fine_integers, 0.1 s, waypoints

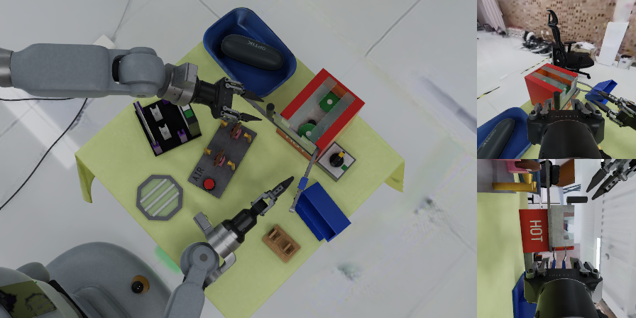R 623 -135 102, 99 -4 13, -13 -3 99, 45. L 671 23 201, 54 -65 -53, -77 -64 0, 43. Camera 361 -228 1448, 15 16 -98, 72 -69 0
62309,-13549,10181,11593,10688,12644,4548,67072,2308,20140,22064,-10381,12273,4318

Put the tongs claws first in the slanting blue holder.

63669,-15166,10028,11645,10694,12670,4650,67049,2304,20230,22100,-10250,12236,4372
